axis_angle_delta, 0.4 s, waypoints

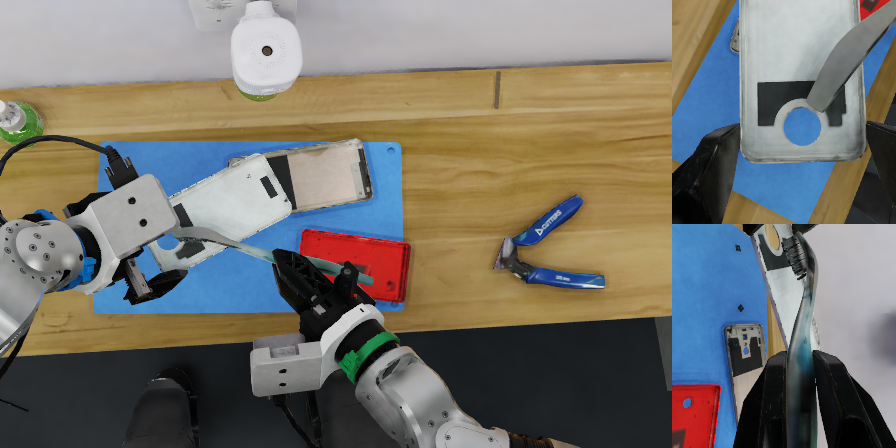R 234 12 146, 66 62 -42, 54 0 84, 14. L 259 126 119, 26 -50 -82, -87 -48 2, 69. Camera 144 9 864, 18 -6 -98, 1 -100 6

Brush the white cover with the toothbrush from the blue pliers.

right position: 0.0 0.0 -1.4; rotation: -0.90 -0.43 0.07 0.4; gripper: 0.0
left position: 0.1 0.0 0.0; rotation: -0.88 -0.31 0.35 0.7; gripper: 2.8
